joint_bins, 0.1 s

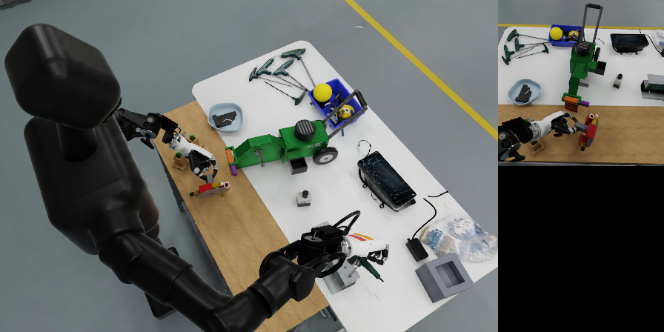R joints 64 -58 12 75 -116 21 -7, 504 -452 240, 5 -16 -99, 98 19 2, 14, tips -40 131 183, -44 170 202, -47 126 145, -65 132 133, -87 137 128. L joints 8 9 -65 -99 81 -18 31, 282 45 105, 1 -99 -16, 86 9 -51, 24, tips 36 108 196, 39 168 208, 41 119 149, 61 124 139, 84 127 136. Camera 92 -569 1270, 24 44 -86, 87 -49 0

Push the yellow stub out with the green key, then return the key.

124 131 127 125 127 123 126 0 128 128 128 128 128 128 128 128 128 128 128 128 128 128 128 128 128 128 128 128 128 128 0 128 128 128 128 128 128 128 128 128 128 128 128 128 128 128
